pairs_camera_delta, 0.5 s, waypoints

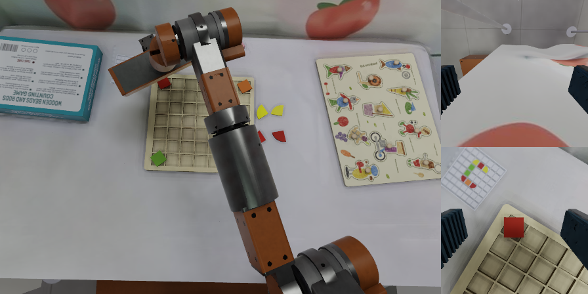R -123 -153 643, -22 -13 97, 87 -47 13, 76. L -577 136 270, -4 25 97, 0 -97 25, 88. Camera 656, 2 -24 -97

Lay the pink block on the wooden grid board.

R: position x=+0 y=-7 z=-27 rotation rx=-0.4 ry=+0.3 rz=+0.3 grip=-1 | L: position x=+0 y=-2 z=-1
